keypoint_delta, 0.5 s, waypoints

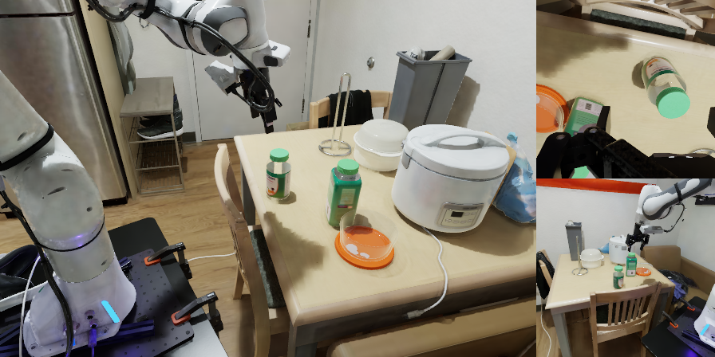R -9 385 812, 14 98 11, -41 -5 91, 88. Camera 680, 1 56 83, 100 -1 0

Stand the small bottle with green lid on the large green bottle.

R523588584549486531508496507
